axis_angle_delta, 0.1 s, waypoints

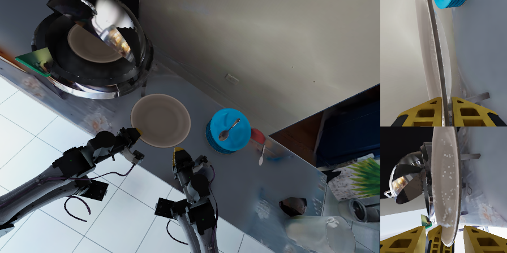R 201 -105 298, 81 51 -27, -23 -14 -96, 29. L 233 55 273, 75 -57 -35, -28 21 -94, 4. Camera -4 0 988, 42 -17 -89, 23 -93 28

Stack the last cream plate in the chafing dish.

right position: 0.0 -4.6 -0.3; rotation: -0.18 0.39 -0.90 12.0; gripper: 3.0
left position: 0.0 2.6 1.1; rotation: -0.09 -0.02 1.00 5.2; gripper: 0.0
